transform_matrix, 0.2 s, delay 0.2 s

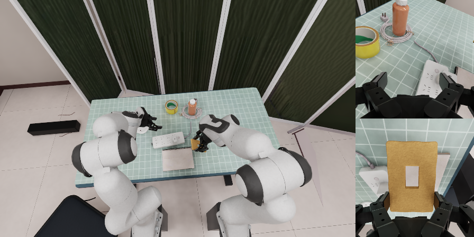R 385 -52 152, -4 58 -82, -100 -8 0, 68. L 546 191 153, 25 -74 -63, -87 -46 20, 85. Camera -98 39 1238, 53 2 -85, -1 -100 -3
right matrix: 0.061 -0.997 -0.044 0.385 -0.813 -0.075 0.577 -0.052 -0.579 0.001 -0.815 0.152; gripper: 0.068
left matrix: 0.436 -0.866 0.247 0.546 -0.498 -0.460 -0.735 0.191 0.750 0.198 -0.632 0.153; gripper: 0.085

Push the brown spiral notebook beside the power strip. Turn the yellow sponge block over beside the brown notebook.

right matrix: 0.070 -0.997 -0.026 0.362 -0.950 -0.074 0.302 -0.081 -0.303 0.004 -0.953 0.118; gripper: 0.028
left matrix: 0.595 -0.773 0.220 0.592 -0.586 -0.605 -0.539 0.235 0.549 0.192 -0.813 0.132
